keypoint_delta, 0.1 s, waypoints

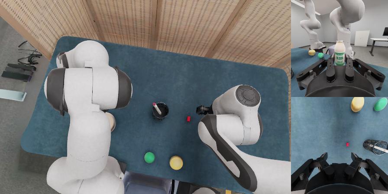R 293 846 146, 0 100 0, -98 0 19, 85. L -217 881 137, 25 8 -97, -97 1 -25, 35. Camera 1021, 0 96 26, 100 0 0

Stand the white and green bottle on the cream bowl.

R500500500504501499495500500 L501503502533500508465501490
